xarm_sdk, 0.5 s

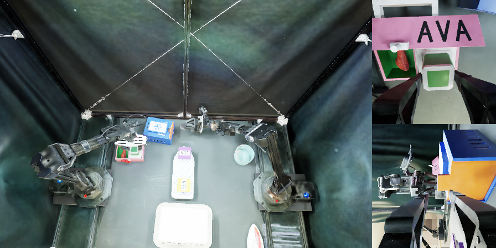R 318 13 112, -3 100 1, 0 1 -100, 27. L 185 262 92, 1 0 -100, 4 -100 0, 44. Camera -220 6 1255, 43 -1 -90, 2 -100 2
right.set_servo_cartesian([317.7, 12.7, 112.3, -89.7, 0.0, 1.9])
right.set_gripper_position(381)
left.set_servo_cartesian([185.1, 262.2, 91.8, 179.9, -0.8, 2.1])
left.set_gripper_position(623)

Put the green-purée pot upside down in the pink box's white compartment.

right.set_servo_cartesian([317.7, 12.6, 112.1, -89.7, -0.1, 1.8])
right.set_gripper_position(371)
left.set_servo_cartesian([181.6, 266.8, 62.9, 180.6, -0.3, 2.1])
left.set_gripper_position(402)
